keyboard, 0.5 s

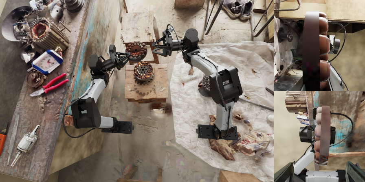R -25 674 423, -100 -4 -4, -4 100 2, 63. L -171 676 391, 93 1 37, 0 -100 4, 22. Camera 945, -17 95 26, 98 18 0

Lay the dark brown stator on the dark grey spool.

R> r1 s1 L> x22
